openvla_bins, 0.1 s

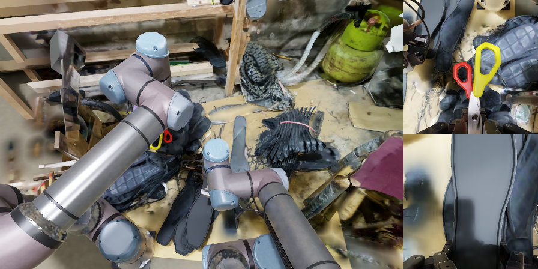R 34 208 950, -2 53 85, -96 -24 12, 63. L -130 -55 845, -2 53 85, -100 -9 2, 17. Camera 1001, 2 -53 -85

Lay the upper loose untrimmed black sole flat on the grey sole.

139 113 139 127 127 126 67 128 128 128 128 128 128 0
